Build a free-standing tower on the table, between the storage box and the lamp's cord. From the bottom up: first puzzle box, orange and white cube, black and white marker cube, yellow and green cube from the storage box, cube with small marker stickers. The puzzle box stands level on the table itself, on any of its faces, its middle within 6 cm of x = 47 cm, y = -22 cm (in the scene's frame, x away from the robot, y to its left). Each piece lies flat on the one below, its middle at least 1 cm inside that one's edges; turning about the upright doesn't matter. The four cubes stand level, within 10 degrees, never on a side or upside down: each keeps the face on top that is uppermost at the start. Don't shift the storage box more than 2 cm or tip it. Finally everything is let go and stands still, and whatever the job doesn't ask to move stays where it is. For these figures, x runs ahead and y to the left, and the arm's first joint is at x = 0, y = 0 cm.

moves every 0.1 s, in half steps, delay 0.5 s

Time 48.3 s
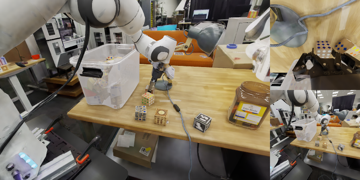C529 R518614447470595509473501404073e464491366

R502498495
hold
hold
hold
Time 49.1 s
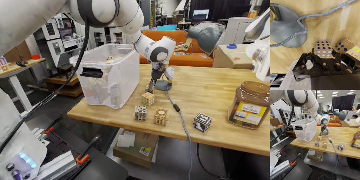C529 R518615446471595508473500404073e464491367

R500496500501500502460
R497498499501500502460
R497498499501500502460
R497498499501500502460
hold
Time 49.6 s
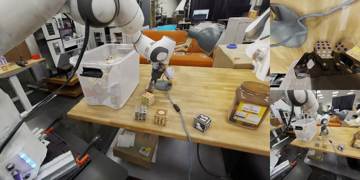C529 R518615447471595509473500404056e464491367

hold
hold
hold
hold
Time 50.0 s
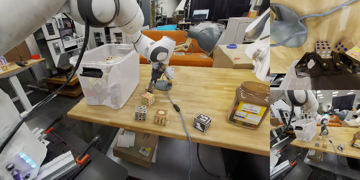C529 R518614446470595509473500404056e464491367

hold
hold
R496498501
R497498503
R499498503
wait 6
R503488501
R504474499
R508452497
R511436494
R517410470
R519392446497502499490
R517404424
R512420409
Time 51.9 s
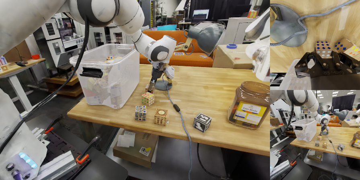C529 R518612446470595509473500404056e464489366

R505442402498502501490
R496468425
R494480424
R493484422499502498490
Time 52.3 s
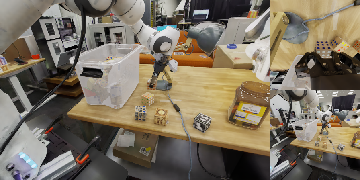C529 R522598442470595509473501404056e463482362

R496484412
R501486432
R506488428501504496490
R508492423500504494490
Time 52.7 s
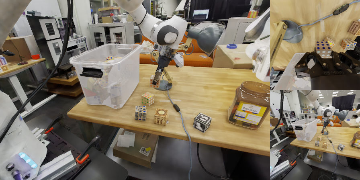C529 R524590430469595509472500404056e462472355

R509494412500504494490
R509496431502504493490
R508496429502504493490
R509498424502504493490
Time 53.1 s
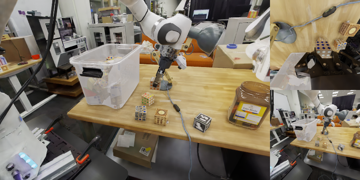C529 R523588418467594508472499404056e461466350

R511500413502504493490
R512500432502504493490
R513502429502504493490
R512506428502504493490
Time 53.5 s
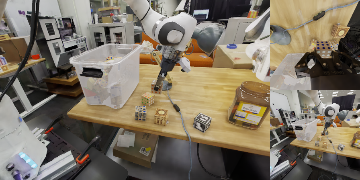C529 R523587405467594508471498404056e459460345

R512510421502504493490
R513508436502502493490
R515522452501502491490
R513532470499502492490
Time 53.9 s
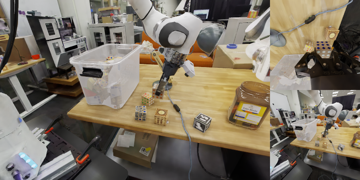C529 R524587395467594509469498405056e458457341

R512540481499502492490
R514542486500502494490
R519540489502502493490
R523540492502502493490e523520492
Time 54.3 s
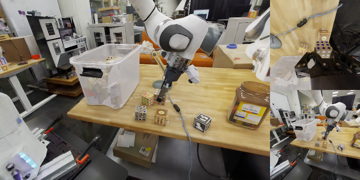C529 R524589384467594509468499405056e458456337

R523538494502502493490e524520489
R525530497500500494490
R523530500500498494490
R524530502499498492490
